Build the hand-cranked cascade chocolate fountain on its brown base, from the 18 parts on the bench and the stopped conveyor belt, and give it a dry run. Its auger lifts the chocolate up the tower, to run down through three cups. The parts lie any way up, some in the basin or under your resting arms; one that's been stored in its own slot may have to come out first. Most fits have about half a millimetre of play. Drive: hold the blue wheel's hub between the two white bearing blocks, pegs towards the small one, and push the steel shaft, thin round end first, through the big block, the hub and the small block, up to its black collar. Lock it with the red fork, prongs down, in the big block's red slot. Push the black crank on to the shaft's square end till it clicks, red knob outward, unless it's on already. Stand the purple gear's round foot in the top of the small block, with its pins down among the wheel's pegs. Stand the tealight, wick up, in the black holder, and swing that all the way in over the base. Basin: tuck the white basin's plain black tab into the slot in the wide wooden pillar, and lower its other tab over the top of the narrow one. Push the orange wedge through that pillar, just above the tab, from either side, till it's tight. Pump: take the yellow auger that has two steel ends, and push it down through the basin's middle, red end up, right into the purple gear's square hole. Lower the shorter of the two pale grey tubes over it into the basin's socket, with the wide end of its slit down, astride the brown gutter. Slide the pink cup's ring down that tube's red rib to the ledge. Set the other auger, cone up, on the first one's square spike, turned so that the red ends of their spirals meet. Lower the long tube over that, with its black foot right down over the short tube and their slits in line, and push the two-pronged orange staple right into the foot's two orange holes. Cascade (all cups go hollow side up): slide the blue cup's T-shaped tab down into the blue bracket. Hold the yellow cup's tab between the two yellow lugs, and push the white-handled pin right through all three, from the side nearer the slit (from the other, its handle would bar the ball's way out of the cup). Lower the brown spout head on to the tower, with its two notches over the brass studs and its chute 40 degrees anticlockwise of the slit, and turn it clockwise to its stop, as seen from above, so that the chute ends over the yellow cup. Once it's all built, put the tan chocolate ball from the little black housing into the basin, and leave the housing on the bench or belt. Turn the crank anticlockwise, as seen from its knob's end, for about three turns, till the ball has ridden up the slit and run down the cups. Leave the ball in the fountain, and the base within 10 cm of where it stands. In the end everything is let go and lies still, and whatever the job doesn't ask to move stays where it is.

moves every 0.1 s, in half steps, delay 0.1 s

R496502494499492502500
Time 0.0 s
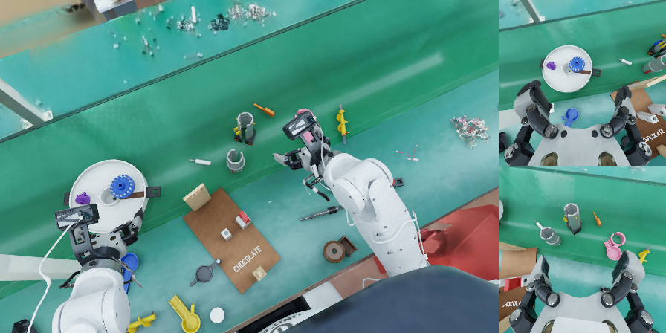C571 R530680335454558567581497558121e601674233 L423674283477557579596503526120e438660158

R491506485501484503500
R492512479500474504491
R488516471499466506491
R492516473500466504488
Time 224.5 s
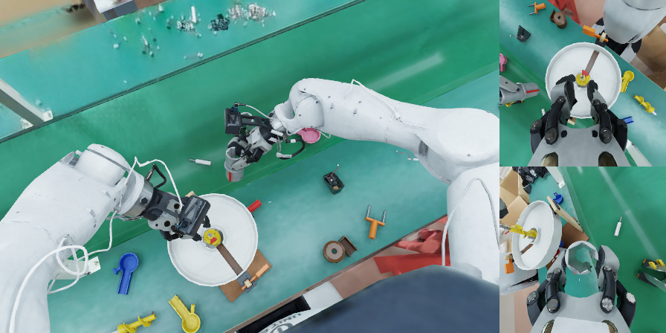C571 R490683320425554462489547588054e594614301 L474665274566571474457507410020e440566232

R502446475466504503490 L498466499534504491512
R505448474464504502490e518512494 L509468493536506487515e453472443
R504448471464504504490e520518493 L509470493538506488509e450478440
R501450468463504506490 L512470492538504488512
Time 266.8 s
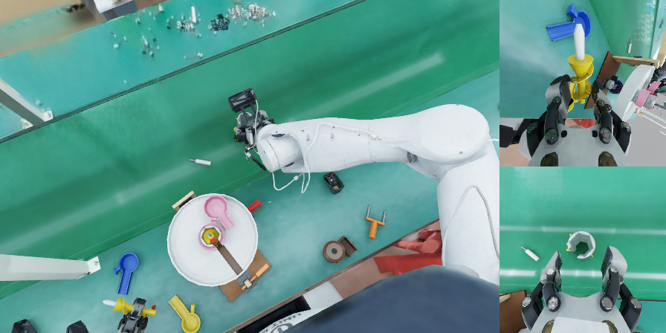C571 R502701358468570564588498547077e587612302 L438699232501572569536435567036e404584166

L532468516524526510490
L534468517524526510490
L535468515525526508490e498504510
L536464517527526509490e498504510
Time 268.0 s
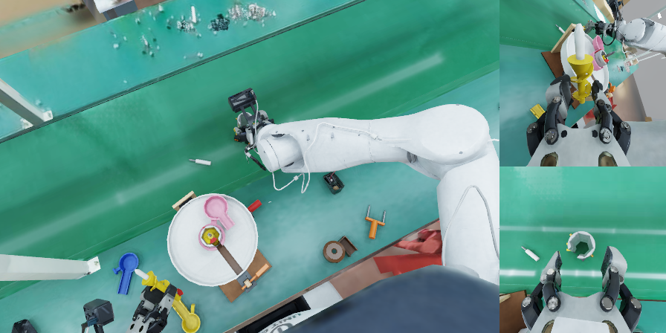C571 R502701358468570564588498547077e587612302 L459677244535532588571430496036e403588165

L532464527528526512490
L530464528526526511490
L529466530526524511490
L528466531528524512490
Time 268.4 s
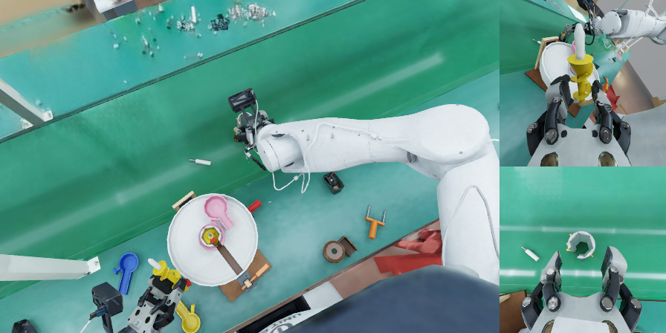C571 R502701358468570564588498547077e587612302 L466668250552517584574442466036e402591166

L529468530528526512490e493504543
L528470531527528514490e492496560
L529472530525528513490
L525472532525526513490
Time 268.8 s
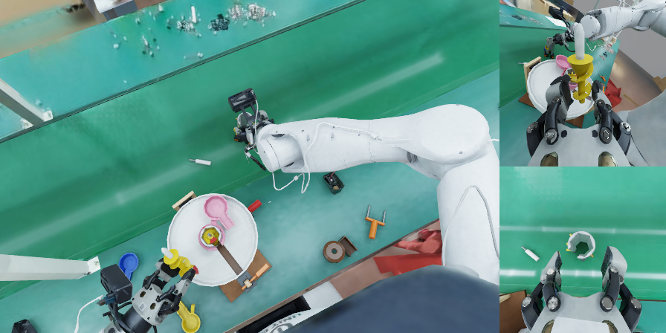C571 R502701358468570564588498547077e587612302 L472662256566507575570457443036e401592174

L527472533527526514490
L527472533527526514490
L525474534527526514490
L523474534527526514490
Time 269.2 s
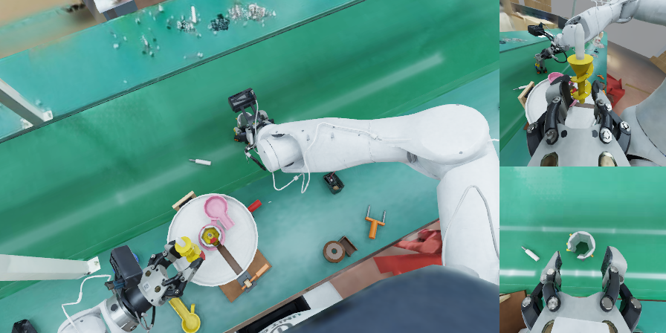C571 R502701358468570564588498547077e587612302 L476657262577501564562473426036e402591184

L525474534527528514490
L522478531523524512490
L517486527520518509490e507506534
L513492521517516507490e504508526
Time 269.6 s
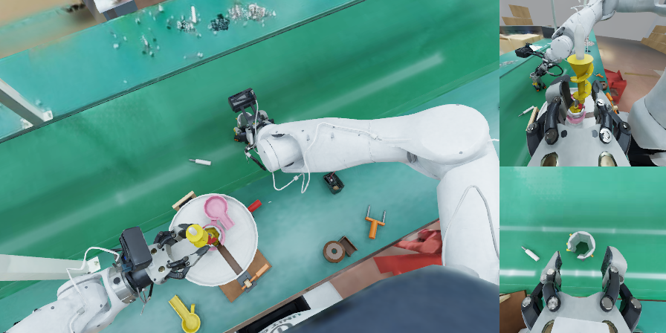C571 R502701358468570564588498547077e587612302 L481653269588498548547494412036e404590195

L507494514509510504490
L503502508506504502490
L504512502
L504516502504502502490
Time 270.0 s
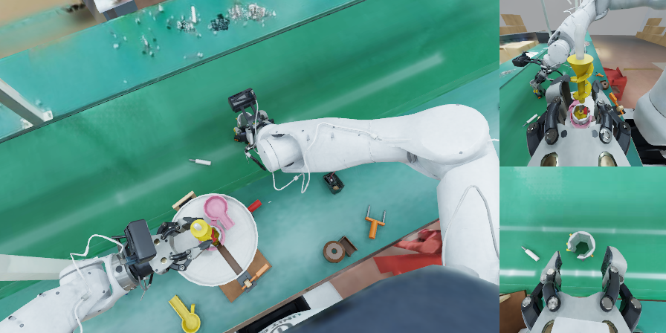C571 R502701358468570564588498547077e587612302 L482653271590498544544499410036e404591198

L501514503
L500514504503502503490
L501512503
L501504503
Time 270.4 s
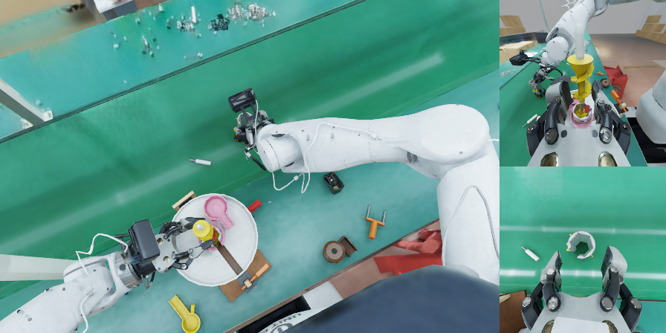C571 R502701358468570564588498547077e587612302 L483656272591498542542501409036e405593201

hold
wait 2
L500506500500504500490
L500512500501506498490
L500514500
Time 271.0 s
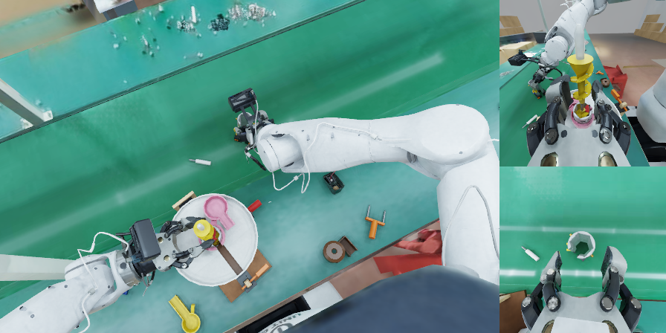C571 R502701358468570564588498547077e587612302 L483656272591498541541502409036e405593202

L500514500
L500510500
L500510500
L501510498
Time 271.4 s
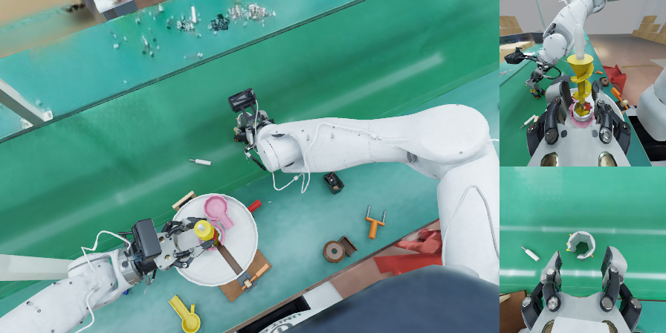C571 R502701358468570564588498547077e587612302 L483659272592497540540501408036e406595204

L501512498
L501518498
L500500500500500500490
L500500500
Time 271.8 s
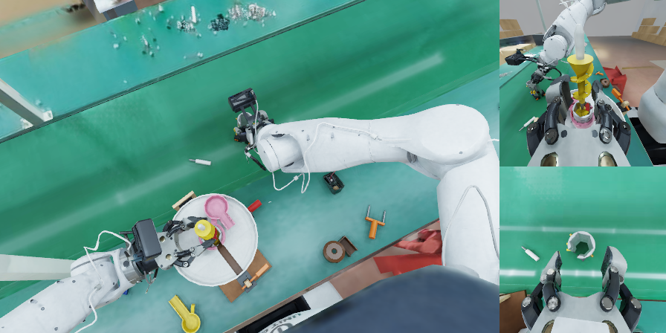C571 R502701358468570564588498547077e587612302 L483659272592495540540502408036e406596205

hold
hold
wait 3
L499502497498498504490
L499502497
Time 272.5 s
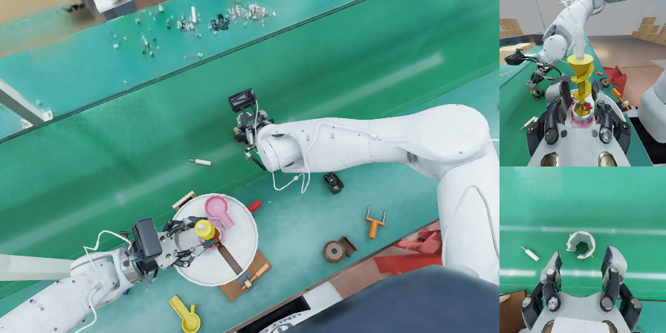C571 R502701358468570564588498547077e587612302 L483659272592496540540502408036e406596204

L497504497498498504490
L499504497
L499508497
L499514497
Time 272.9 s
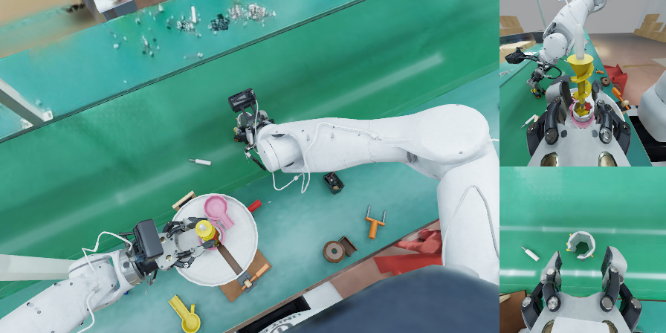C571 R502701358468570564588498547077e587612302 L483659272591498541541502409036e406595204

L499518497
L499524497
L500500500500500500490
hold
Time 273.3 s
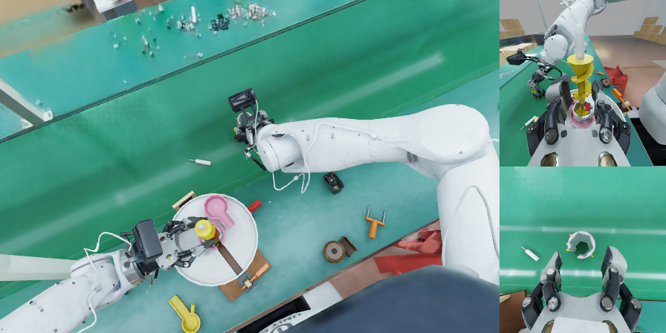C571 R502701358468570564588498547077e587612302 L483659272591496541541502409036e406596204

L498500499
hold
hold
hold
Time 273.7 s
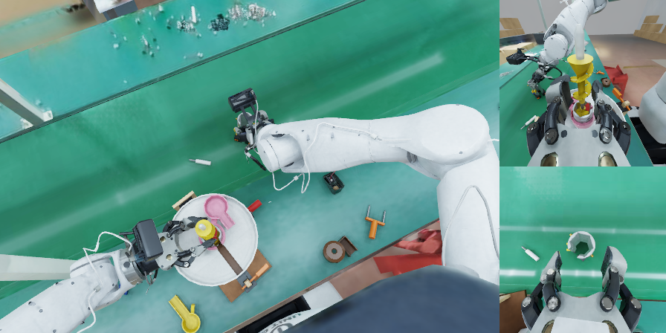C571 R502701358468570564588498547077e587612302 L483659272591497541541502409036e406596204

L499502497
L498500495
L498504495
L499506497
L501510498
L501512498
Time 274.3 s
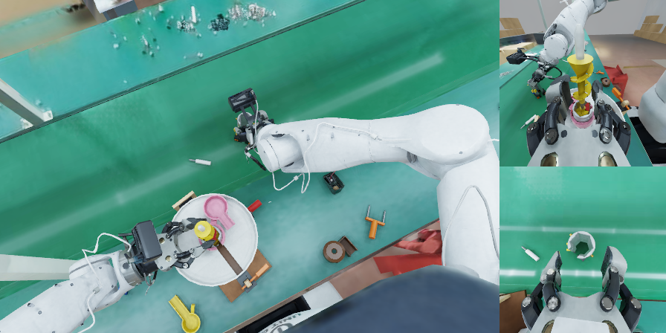C571 R502701358468570564588498547077e587612302 L483659272591496541541502409036e406596204

L501518498
L499524497
L500500500500500500490
hold
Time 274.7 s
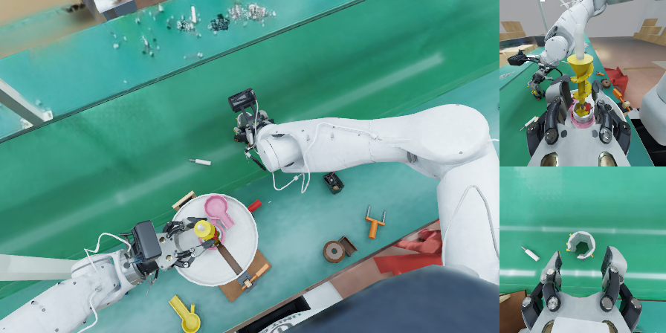C571 R502701358468570564588498547077e587612302 L483659272591495541541502409036e406597204

hold
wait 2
L500500500
L500496500
L500496500500492500490
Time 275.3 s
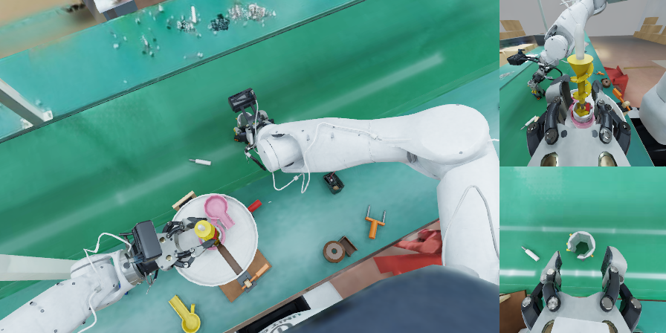C571 R502701358468570564588498547077e587612302 L483659272591496541541502409036e406596204

L499496502500486500490
L500496500497482501490
L500496500497480501490
L502492501498482499490
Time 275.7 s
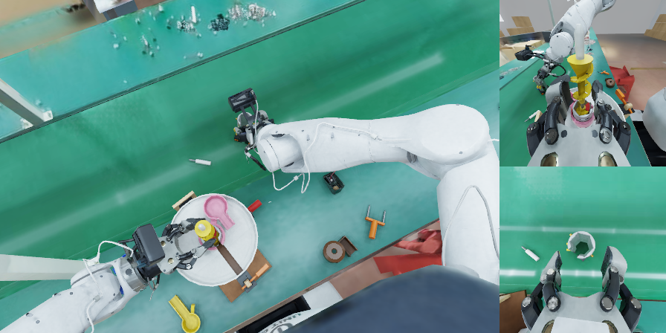C571 R502701358468570564588498547077e587612302 L482659272585498552552502415036e404596199

L502492501500486500490
L502496501500492500490
L500500500
L499502502
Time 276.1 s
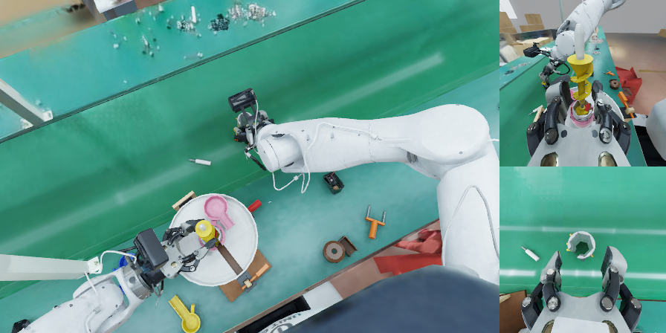C571 R502701358468570564588498547077e587612302 L483659272582499558558501418036e403596197

L500504500
L502506501
L502506501
L502508501
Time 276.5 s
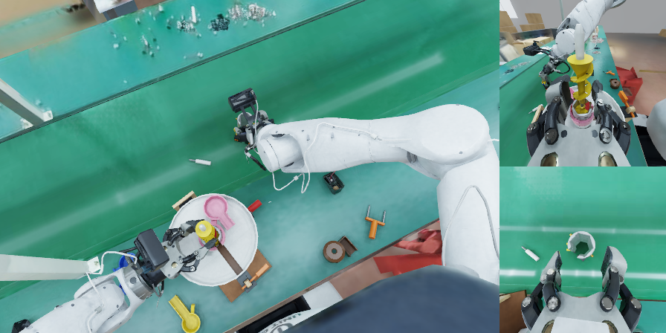C571 R502701358468570564588498547077e587612302 L482661272581500558558501419036e404597197

L502510501
L502508501
L501508503e500516500
L503508503e500516500
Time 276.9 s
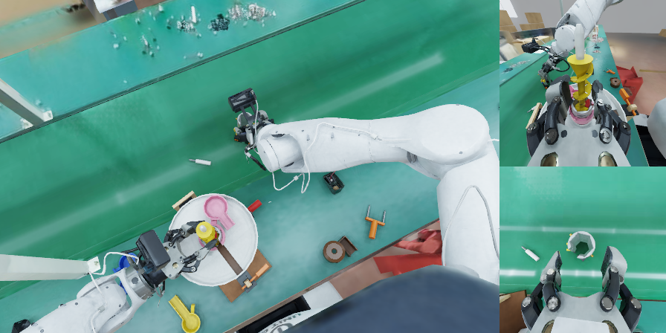C571 R502701358468570564588498547077e587612302 L482664272581500558558501419036e404598198

L501506503
L502508501
L502510501
L502510501
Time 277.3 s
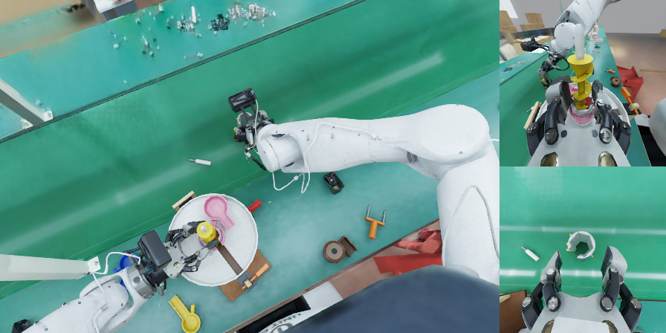C571 R502701358468570564588498547077e587612302 L482665272581499558558501419036e404600199

L500508500
L500508500
L500500500
hold
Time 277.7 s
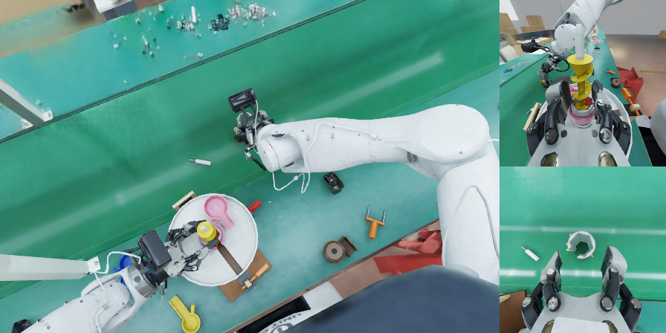C571 R502701358468570564588498547077e587612302 L483665273581498558558501419036e404601199

hold
hold
hold
R495512507
R491522511
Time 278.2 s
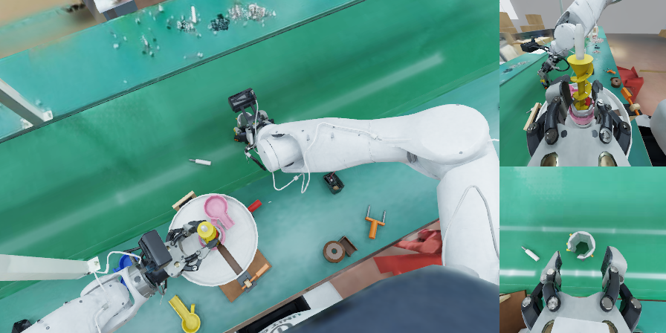C571 R502701358468570564588498547077e586613302 L483665273581498558558501419036e404600199

R492526509
R496516505
R498512506
R497512507
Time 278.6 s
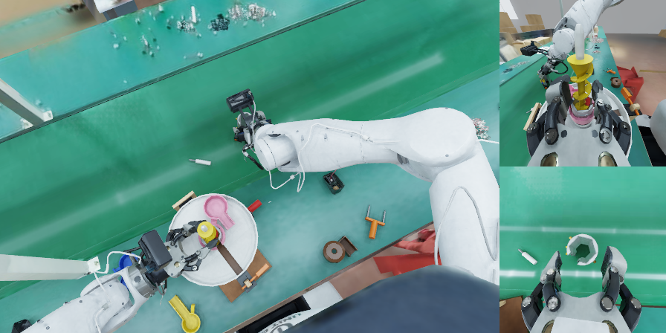C571 R501704359468570564589498546077e583615301 L483665273581499558558501419036e404600199

R497514507
R497514507
R497514507
R498514506
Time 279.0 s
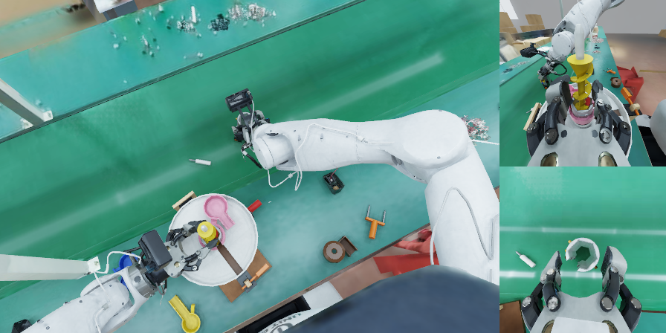C571 R500707361468570564589498546077e582616301 L483665273581499558558501419036e404600199

R499510502500500500460
R500504500500500500460
R500502500500500500460
R500500500500500500460
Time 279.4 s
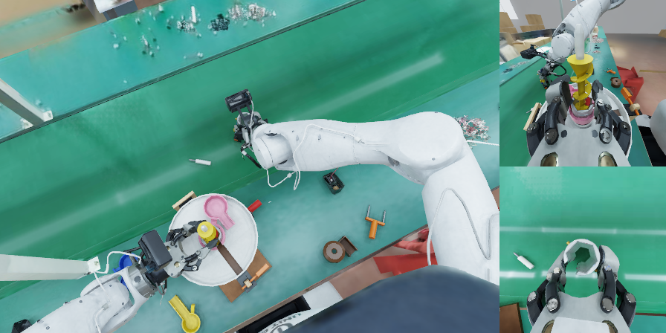C571 R499708362468570564589498546054e581617301 L483665273581499558558501419036e404600199

R500500500500500500460
R500500500500500500460
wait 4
R500478500 L500500500501500498516
R500454500 L500500500501500498516
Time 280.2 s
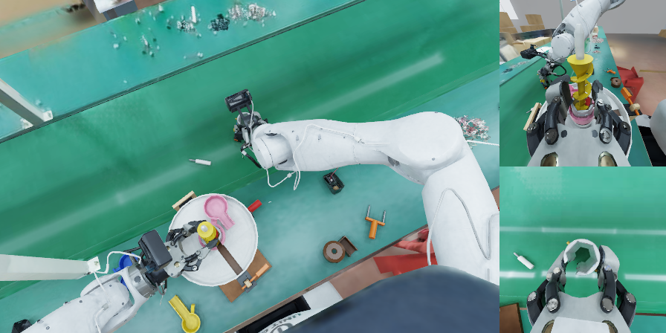C571 R500708361468571563589498546054e582616301 L483665273581498558558501419037e404600199

R494432493500496500490 L485500494501500498514
R488424482499492502490 L471498486
R483426478501490503490 L462498486
R484434471500486500490 L461484484497498501500
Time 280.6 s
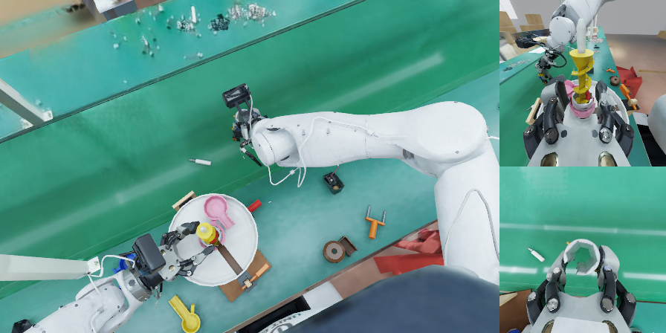C571 R498697358466571561587499549054e585609302 L479666270582498558558500418050e403600196

R481438464500484500490 L459472478495498502500
R478436460499482502490 L458466476494498504500
R486458477499490502490 L475476487e493486449
R484446467499486502490 L474446478490496504500e496476396
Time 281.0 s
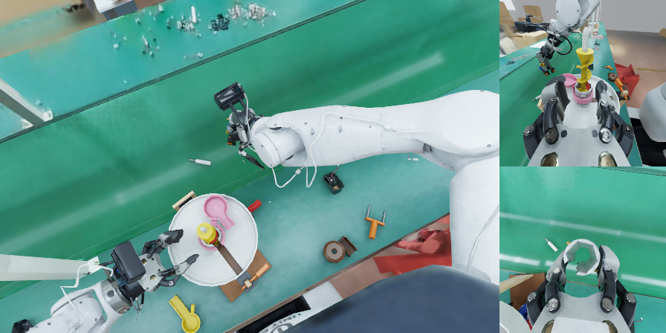C571 R494685350459572556581500559054e588600302 L470663265581504559559498419050e402595180

R476428444497478501490 L468414463479494508500
R464406432497472501490 L448394463483488508500
R465406435497474501490 L438394467491486507500
R469416445499478502490e517468492 L431422484506484502500
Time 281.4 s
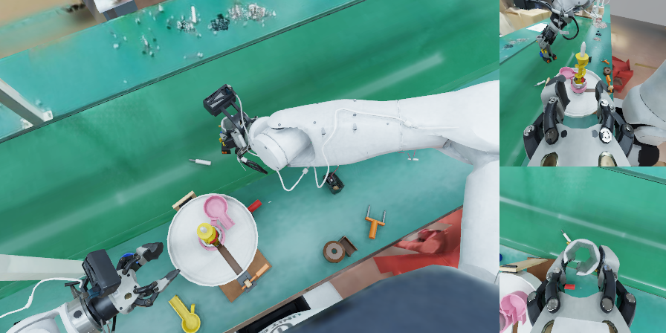C571 R490673338452575546571502570054e591593301 L463652257577520560563487423050e405597154

R476430455501482503490e516480494 L423442493514484502500e549560425
R478438456498482504490 L419466496512484503500e531522459
R485458474499488502490 L450486496506490502500
R486456477501490503490 L451496499509490499500
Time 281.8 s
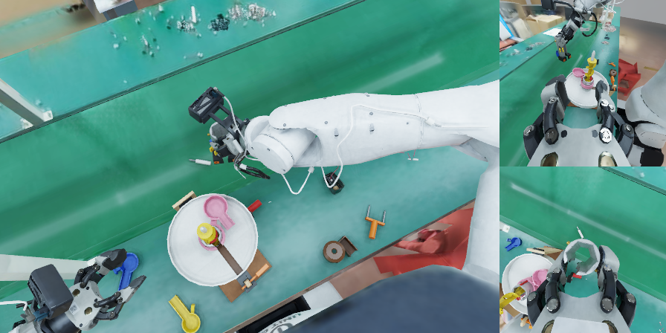C571 R485661328446575538561504579054e593587299 L449643255571517568570492429050e415610136

R483450463500486500490 L439500500513490499500
R477438451499482502490 L424500500515486500500e501496498
R484456471499490502490e503492497 L452498501511492500500e496484500
R486460472499490502490e503494497 L467502501504494502500
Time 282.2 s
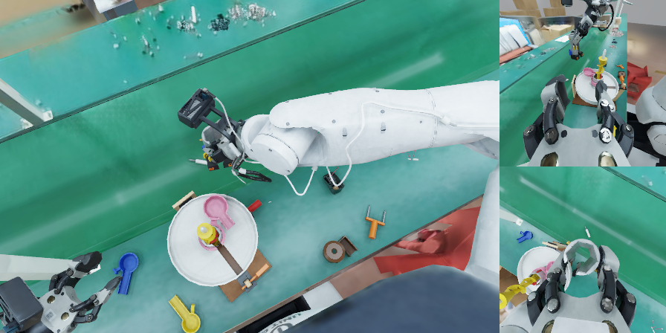C571 R482652321443576532554504584054e594583298 L438643254566511574575498434050e416611135

R484454461499486502490 L465500500506494501500
R480442450499482502490 L459498500509492499500
R485458470501488503490 L473498502506496501500e493484506
R487460470501490503490 L490496502e491476507
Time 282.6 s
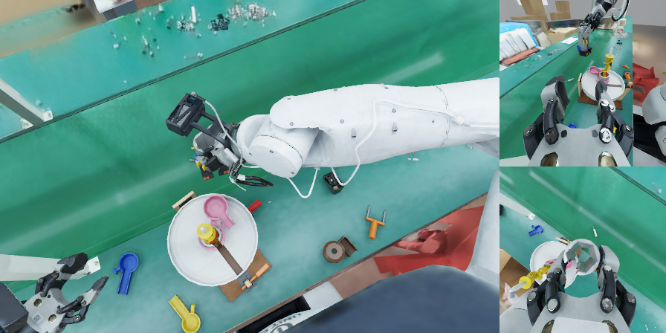C571 R479644313440576526545506589054e594581297 L432643254563508577577500437050e416611135

R488454456499486502490
R482440445501482503490
R490460467501488503490e501496498 L497494501
R491464466503488503490e503500499 L497494501
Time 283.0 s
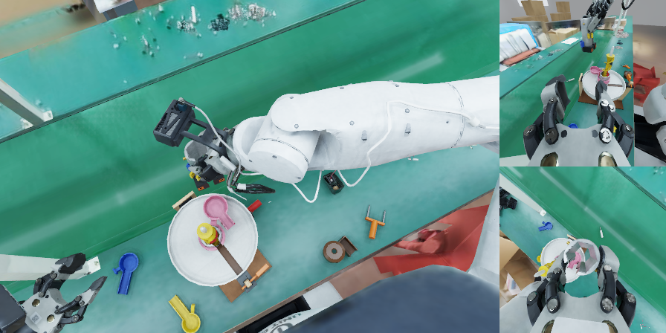C571 R477636305438576519537506593054e594577296 L431644254563508577577501437050e415608136

R494460454501486503490 L499496502
R490448441503482503490 Le494484504
R491462466503490503490 Le494482504
R497468462503490503490
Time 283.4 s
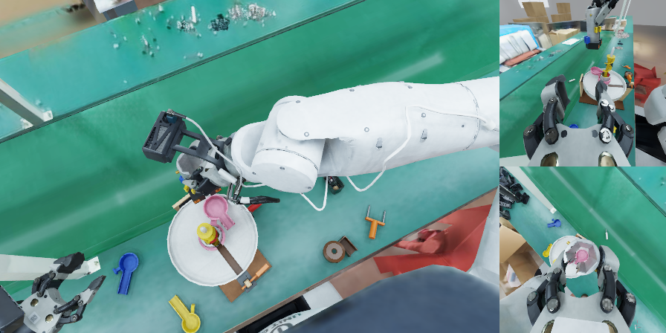C571 R475629296435575514528506596054e594576295 L431643254563508577577501437050e414607136

R504468445505486504490
R505458432507484505490
R504472460505490504490e506502501 L499496502
R504478465505492504490e507508503
